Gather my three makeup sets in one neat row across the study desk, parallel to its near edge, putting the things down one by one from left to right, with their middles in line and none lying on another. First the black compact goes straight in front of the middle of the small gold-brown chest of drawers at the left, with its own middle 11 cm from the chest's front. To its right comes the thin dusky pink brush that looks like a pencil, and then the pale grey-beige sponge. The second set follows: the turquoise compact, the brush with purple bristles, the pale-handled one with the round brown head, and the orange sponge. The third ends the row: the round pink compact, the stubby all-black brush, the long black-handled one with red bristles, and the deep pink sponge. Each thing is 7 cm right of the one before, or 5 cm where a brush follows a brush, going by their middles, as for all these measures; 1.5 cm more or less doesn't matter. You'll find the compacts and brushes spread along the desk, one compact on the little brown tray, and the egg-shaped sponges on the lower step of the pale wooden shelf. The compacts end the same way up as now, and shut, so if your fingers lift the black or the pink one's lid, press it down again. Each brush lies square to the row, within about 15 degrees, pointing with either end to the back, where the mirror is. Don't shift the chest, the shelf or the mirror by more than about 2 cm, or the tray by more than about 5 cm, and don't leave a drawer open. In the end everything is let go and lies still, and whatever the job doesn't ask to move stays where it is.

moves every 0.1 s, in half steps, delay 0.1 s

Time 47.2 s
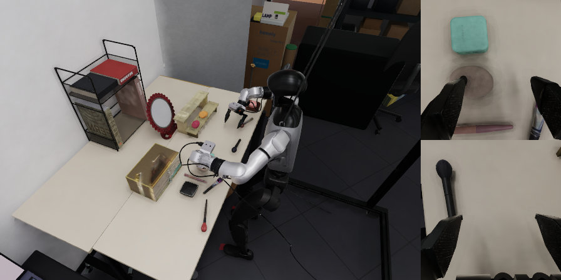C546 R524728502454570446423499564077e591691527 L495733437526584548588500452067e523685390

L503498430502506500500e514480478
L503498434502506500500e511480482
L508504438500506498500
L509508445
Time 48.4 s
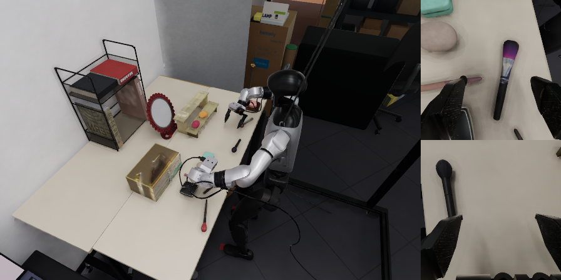C546 R524728502454570446423499564077e591691527 L497733417530583547583502444067e527683385

L506512475
L503508482
L504506488
L505506493
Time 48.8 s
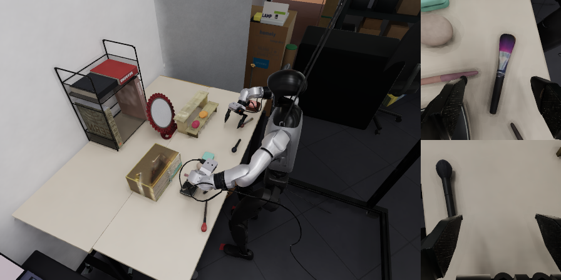C546 R524728502454570446423499564077e591691527 L497734414530583547583502444067e526683386

L505506493
L505506493
L503504492
L501502494
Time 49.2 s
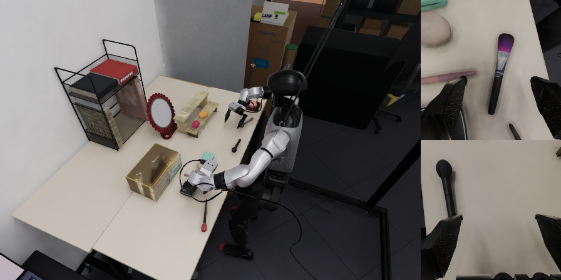C546 R524728502454570446423499564077e591691527 L497735414531583547583501444067e526683385

L501500494
L501500496
hold
hold
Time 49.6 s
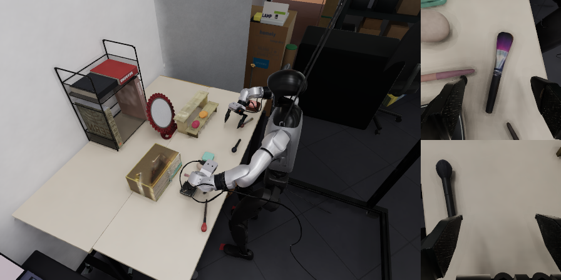C546 R524728502454570446423499564077e591691527 L497735413530583547584500445067e526683385

hold
L500514500500500500471
L502528500500500500471
L500526500500500500483
L500526500
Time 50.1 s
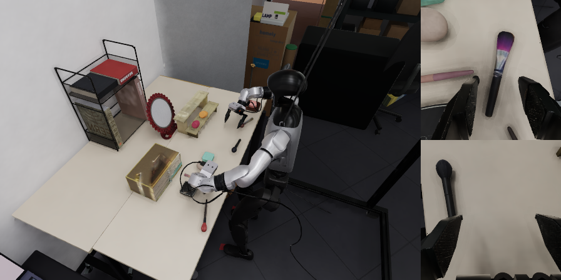C546 R524728502454570446423499564077e591691527 L498737414531582548584500445040e526684386

L502526502
L502526502
L502518500
L502516500
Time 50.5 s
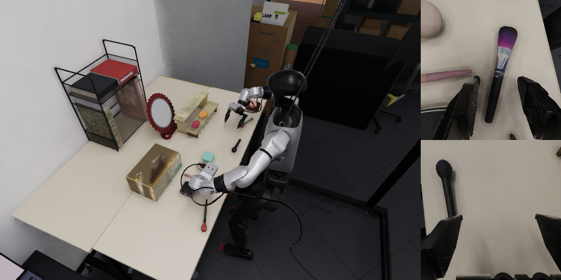C546 R524728502454570446423499564077e591691527 L498741414531582548584501445040e526686387

L504518501e495498507
L504520503e492500509
L504520503
L502518500
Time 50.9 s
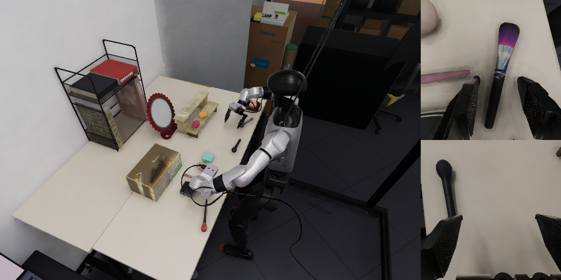C546 R524728502454570446423499564077e591691527 L498743414531583547584500445040e525687388

L501512504
L502506502
L502504500
hold
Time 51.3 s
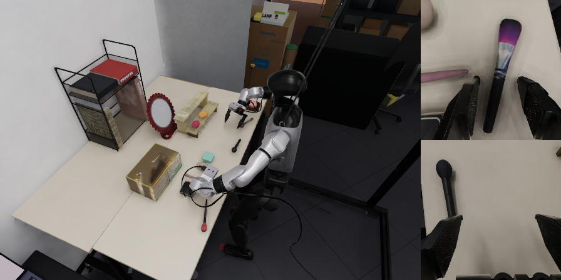C546 R524728502454570446423499564077e591691527 L498745414530583547584500446040e525688389

hold
R500500500502500500463 L502502500500502500461
R500500500502500500463 L502502500500502500461
R500500500502500500476 L502502500498500500476
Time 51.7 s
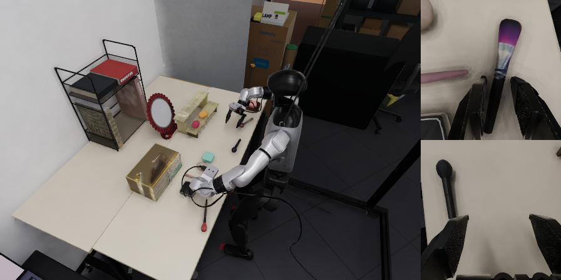C546 R524728502454570446423499563055e591691527 L498745414530583547584501445019e525688389

R500500500500500500495 L500502500498500500490
L500500500498500500490
L500500500500500500490
hold
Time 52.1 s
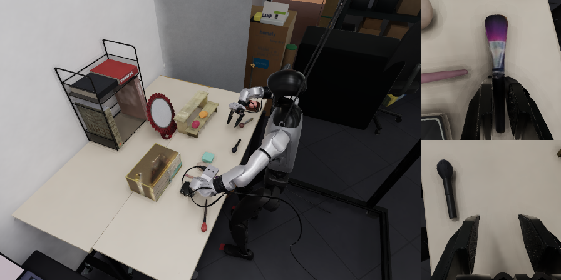C546 R524728502454570446423499563041e591691527 L498745414530583547584500445012e525687388

R516500515500502500500 L500482500
R534502530 L500464502
R548498544497508504500 L500452514500488498490
R551492547495510507500 L499448528502476498490
R531486533497508508500 L502464527504478499490
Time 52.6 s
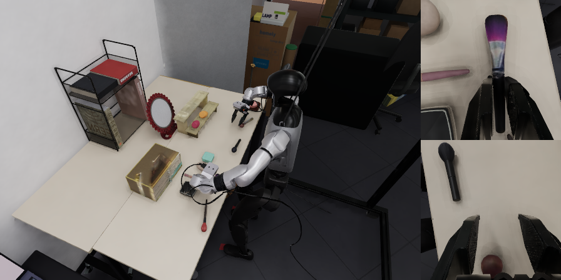C546 R531730508454571448425500566041e598689526 L498740414529584547586499448012e526683386

R529484535496508510500 L502472539507474495490
R540490541494510509500 L501472547509466495490
R537494536497508508500 L500476536507470495490
R532490540498508510500 L501478541511470496490
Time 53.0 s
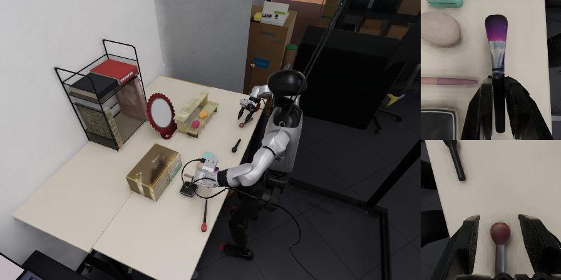C546 R540730514449569449429500571041e606685524 L499735419523582552593498463012e529677382

R541494545499510508500 L498480550515466496490
R537500536497510506500 L498482538513472496490
R523500530499506508500 L501486545513470496490
R524508526497504506500 L498484548515462496490
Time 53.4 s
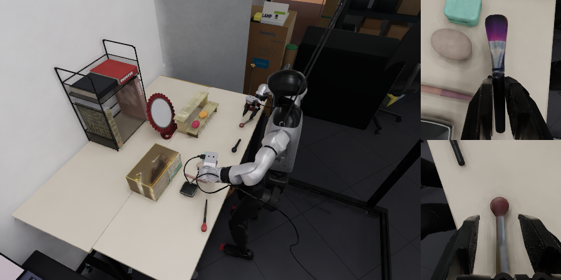C546 R546729520445567451433498574041e611684522 L499733426515579560598497480012e531674381

R523512520 L503482559517456497490
R513508510 L502484563517454497490
R506504503 L502486565517454497490
R504504503 L502488563514454498490
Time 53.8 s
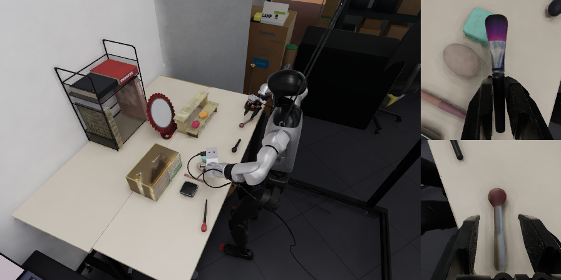C546 R549730523443566451433497574041e612685521 L499732434500573568600495505012e533672380

R504504501 L502490561509454497490
R504502501 L502490561505454497490
L502492563501452494490
L506494564499454494490
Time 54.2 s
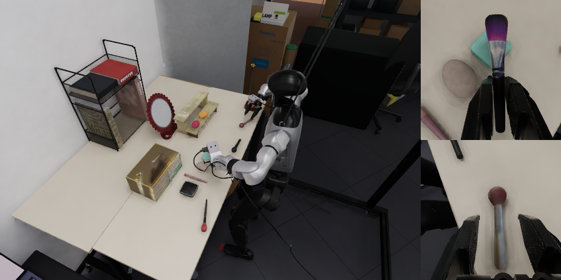C546 R549731523443566451434498575041e612686521 L499731444481571568594493533012e532673381

L508498562493454491490
L507500558491456491490
L507504554490456488490
L502506549490454486490
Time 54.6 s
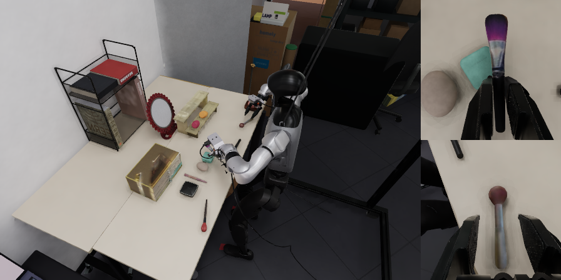C546 R549731523443566451434498575041e612686521 L500732455468575558581491557012e526681387

L504508551490454486490
L496506550492452487490
L485500544495452491490e546648615
L460490532496448501490
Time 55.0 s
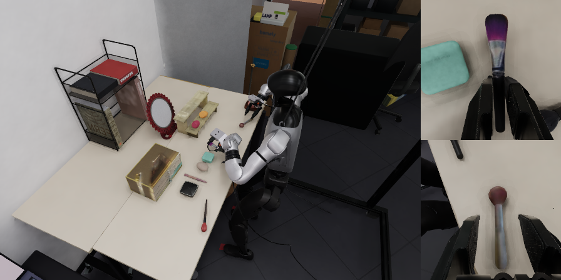C546 R549731523443566451434498575041e612686521 L506737467465582546564485575012e525703402

L470502507491464503490
L490512515500476502490
L494520513500484502490
L499522520502486502490
